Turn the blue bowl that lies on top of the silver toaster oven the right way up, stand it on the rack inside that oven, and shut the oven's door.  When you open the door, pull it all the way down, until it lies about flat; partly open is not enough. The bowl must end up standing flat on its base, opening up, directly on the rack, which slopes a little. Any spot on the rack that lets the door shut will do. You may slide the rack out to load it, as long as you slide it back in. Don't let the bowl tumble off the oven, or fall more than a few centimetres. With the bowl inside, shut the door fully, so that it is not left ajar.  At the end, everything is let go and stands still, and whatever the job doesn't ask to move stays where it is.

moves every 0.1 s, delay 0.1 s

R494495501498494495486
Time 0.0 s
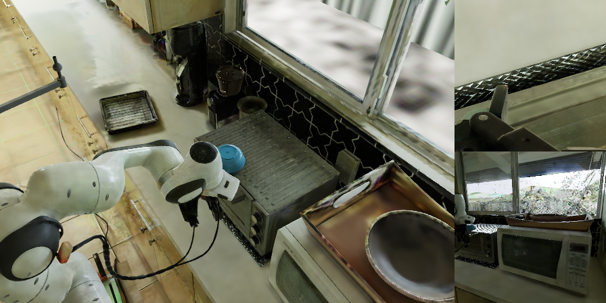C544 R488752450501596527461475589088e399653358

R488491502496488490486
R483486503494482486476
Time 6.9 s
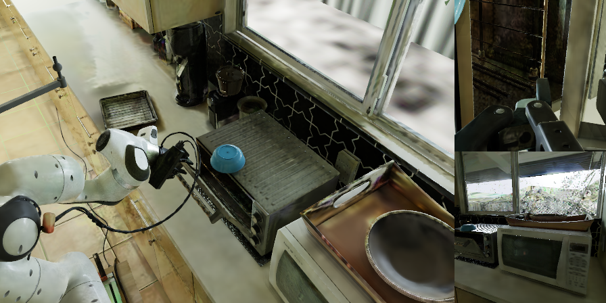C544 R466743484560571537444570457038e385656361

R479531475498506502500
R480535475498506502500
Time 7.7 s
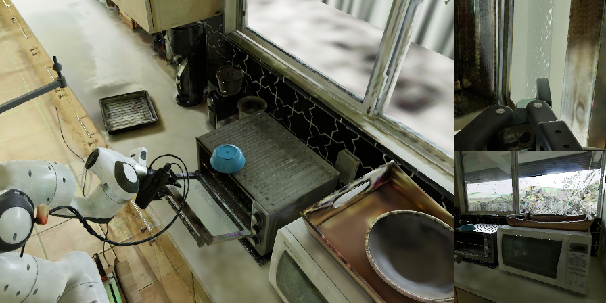C544 R455764476560575529440566455038e380658364

R482535478499504500500
R486531481500504500500
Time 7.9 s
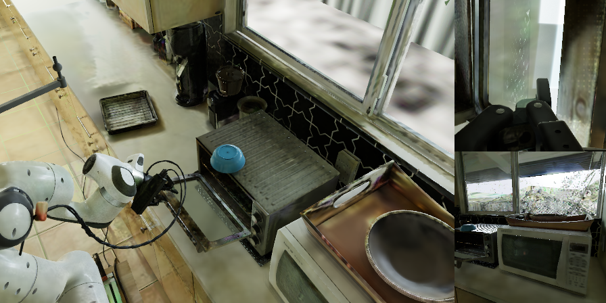C544 R452769474560575527439565455038e379659366

R490527483500504500500
R494522485500504500500e496502506
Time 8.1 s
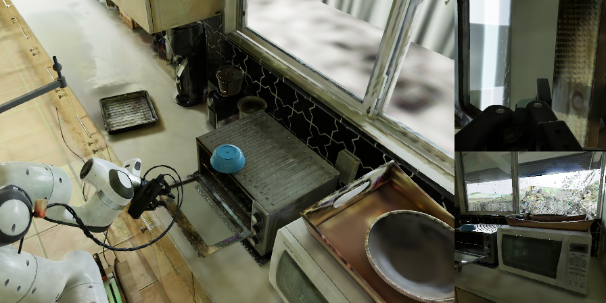C544 R449774472560576526438564454038e378659367

R496518488501503500500e498501505
R498515489
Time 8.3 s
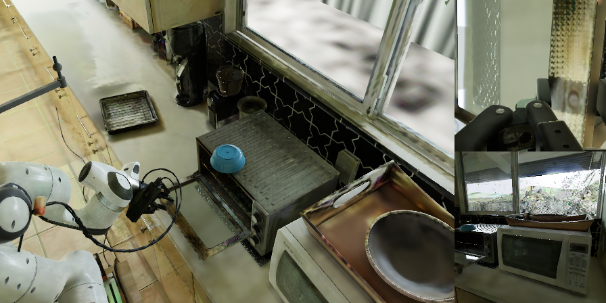C544 R448776471561576525439564454038e377660368

R498514490501503501500
R498513490501502502500
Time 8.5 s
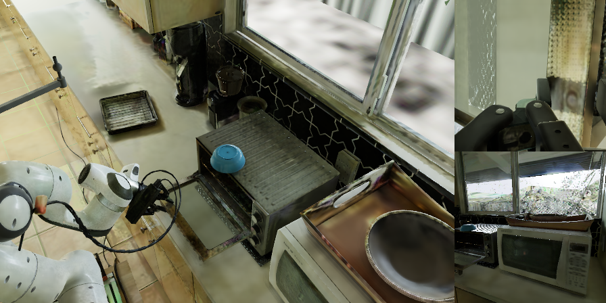C544 R448777470561575525439565454038e377660369

R498512491501502502500
R498511491
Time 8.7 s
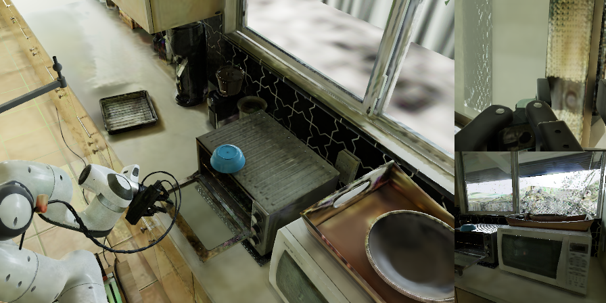C544 R448779470561576525438564454038e377659370

R498511492
R496496490
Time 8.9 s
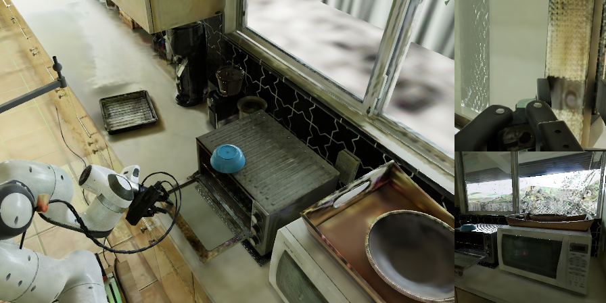C544 R448779470560576525438564454038e378659370

R494482489
R502462490503503497507
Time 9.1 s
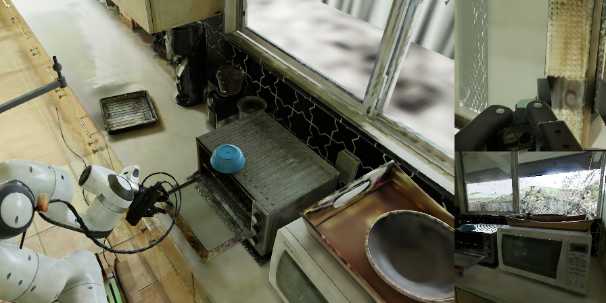C544 R447779470560576525438564455038e378659369

R511448492504503492507
R528441495506504488511
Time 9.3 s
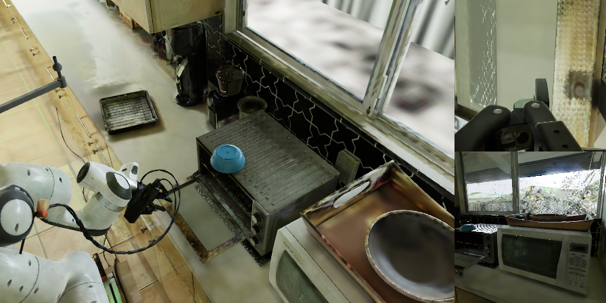C544 R447774470560575526438565456042e379659365

R542438498507504486506
R550437499508503485508e472515486
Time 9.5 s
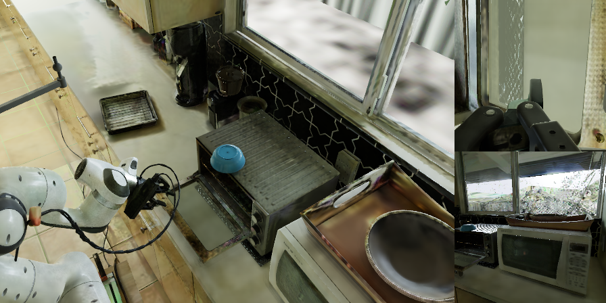C544 R451766471564572527441569458049e376660361

R555437499508502484500e473515496
R554436496510500484500
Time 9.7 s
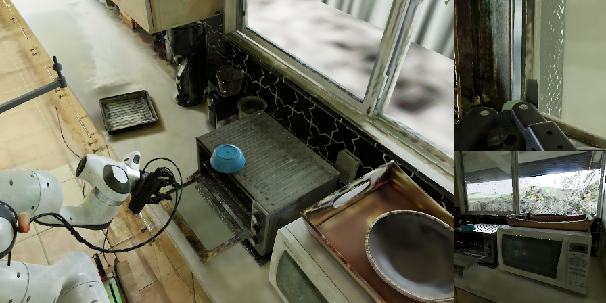C544 R458757472570565529446575462053e373662359

R551436493512499485500
R550437493515498485500
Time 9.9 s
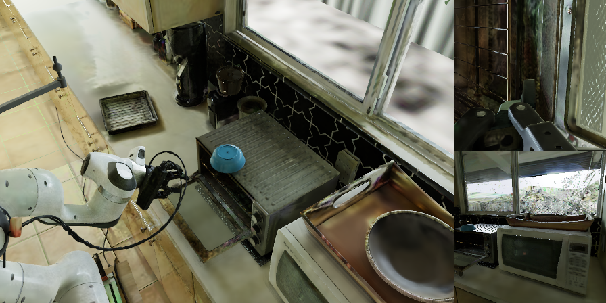C544 R466748472574559532452580464055e369664360

R550438494516498484500
R540454497514499487500
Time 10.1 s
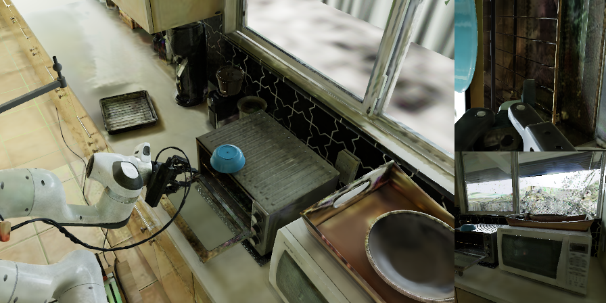C544 R474739473577552538458585469055e364667364

R529470498510500490500
R516483501508500493500
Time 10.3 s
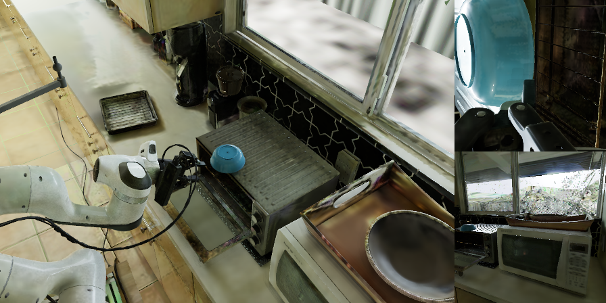C544 R481733473579545542463589474055e359671372

R509488503507500494500e473540544
R506489503506500495500
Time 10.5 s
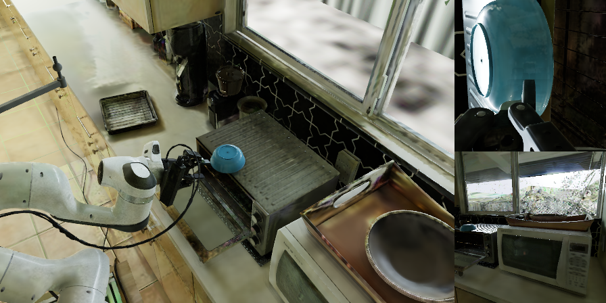C544 R484731473579542544466591475055e355676380

R506488503506500496500
R506488503507500497500
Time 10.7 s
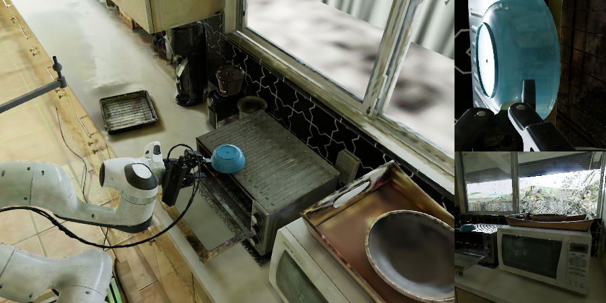C544 R485731474579540546468592476055e353680385

R507488503507500497500e489527528
R506489502506501497500
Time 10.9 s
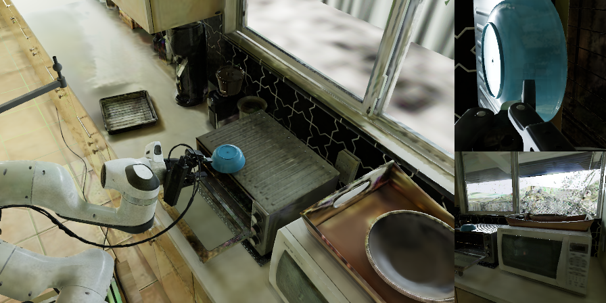C544 R486730474579539547469592477055e352682389

R504491501505501498500
R500492501505502498500
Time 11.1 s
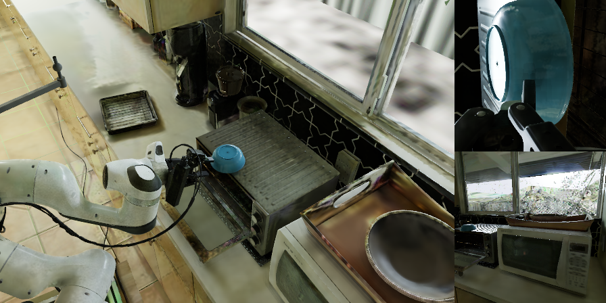C544 R487729474579538548469593478055e352684392

R498492501505502499500
R498493501505502499500
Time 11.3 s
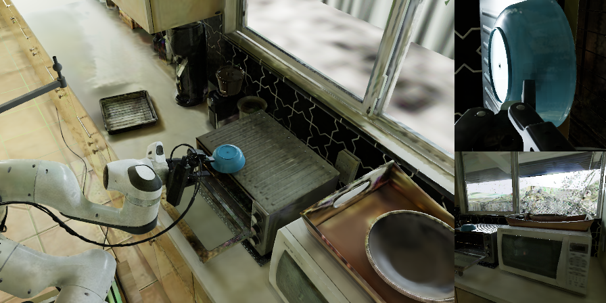C544 R488729474580537548470593478055e352685393

R498493501505502499500
R498495500504501499500
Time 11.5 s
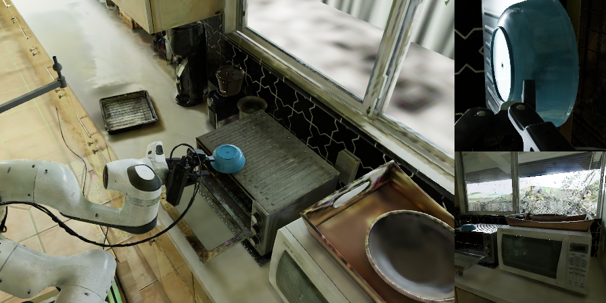C544 R488728475580536548470593479055e351686393

R498497499
R499499498
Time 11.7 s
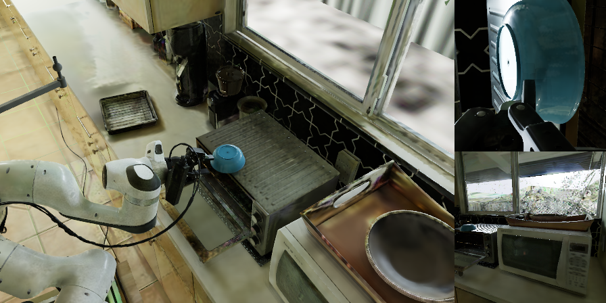C544 R487727476580535548471594481055e350687393

R501501496
R501502496
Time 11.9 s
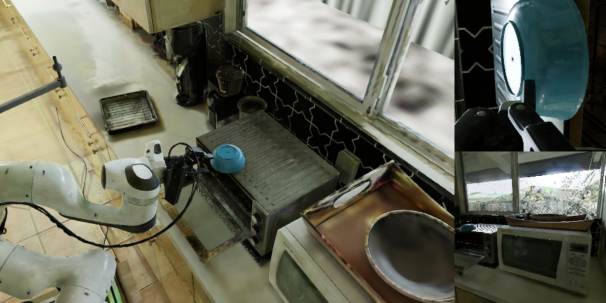C544 R487727476581534548471594482055e350688393

R501502497
R501502499
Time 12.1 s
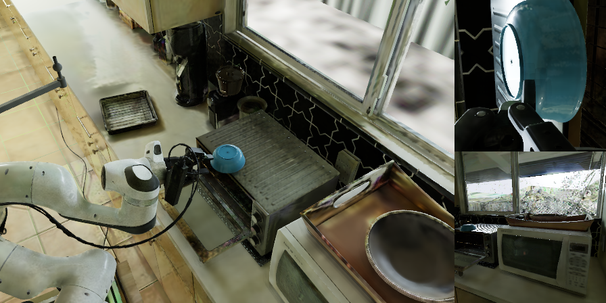C544 R487727475581534548471594482055e349688394

hold
hold
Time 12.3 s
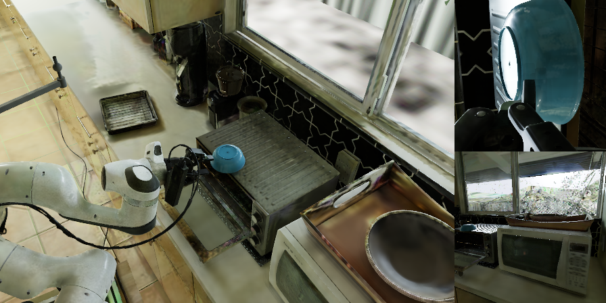C544 R487727475581534548471594483055e349688394

hold
hold
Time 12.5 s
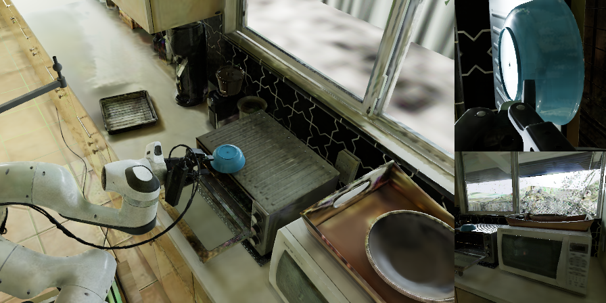C544 R487727475581534548471594483055e350688394

R506500505
R512501509
R518501513
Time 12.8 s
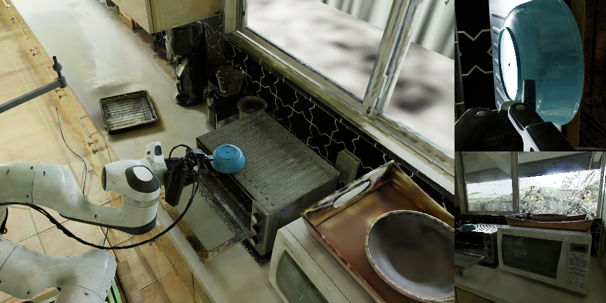C544 R488728475581534548470594483055e350689395

R522499517e520492523
R519497517e520489517
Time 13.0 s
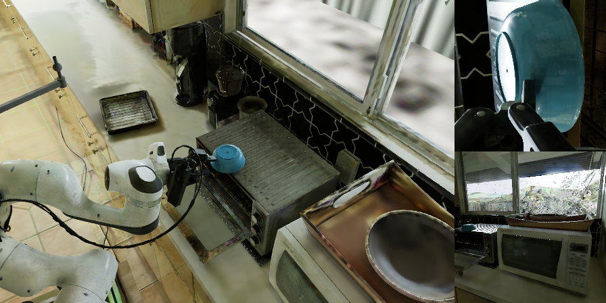C544 R490728476581534548470594484055e351689398

R515496516
R508495513498498501500
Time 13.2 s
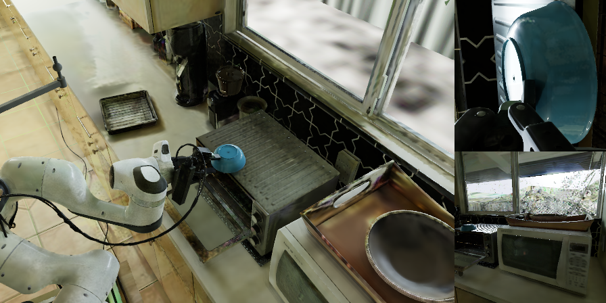C544 R493728477582533547471594484055e353689401

R505492511498498501500
R504488509498498501500
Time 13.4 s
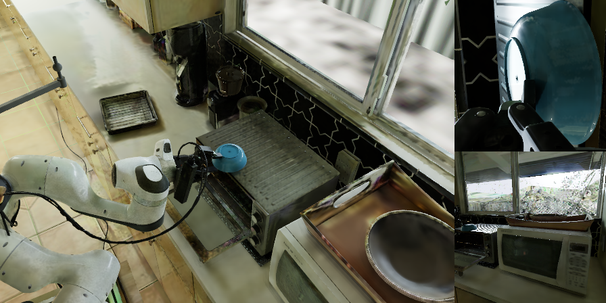C544 R494728478582533547471594484055e354689402

R504483507
R505481504500501498500
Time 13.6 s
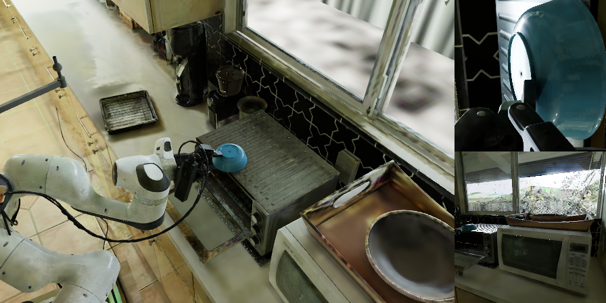C544 R494726479581533548471594484055e355687402

R503481502501503494500
R504476501503505490500
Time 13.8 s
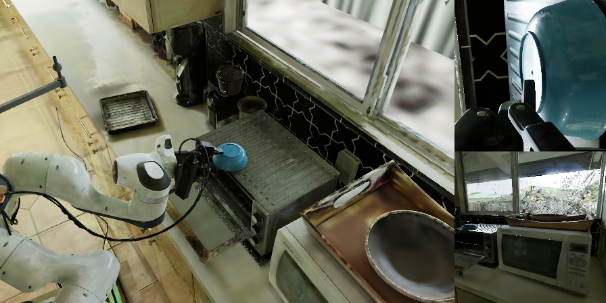C544 R495724479582532548471595486055e355687401

R505469501504508486500
R508466501505509483491e478552519
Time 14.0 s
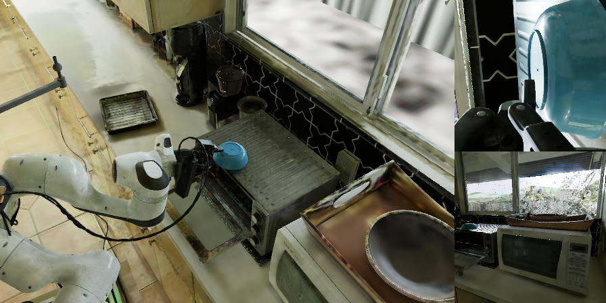C544 R495721480583528548474596488055e354689402

R510465501505509482491
R514469502504508483488
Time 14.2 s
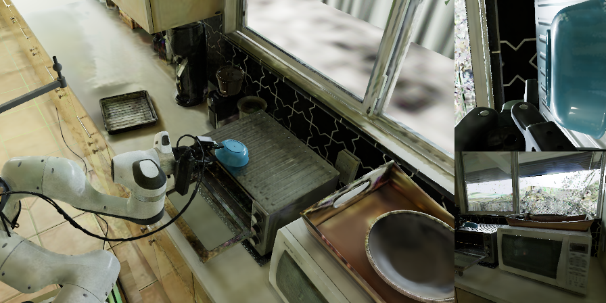C544 R496716481586521546480598493049e351695404

R517472503503507484494
R518477506501505488491
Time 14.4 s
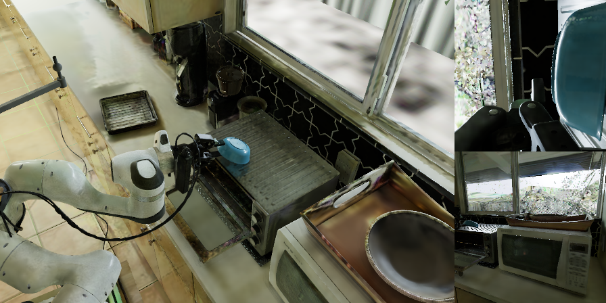C544 R498713480589514543487599496042e350702408

R517481510501502493495
R516485512501501496493
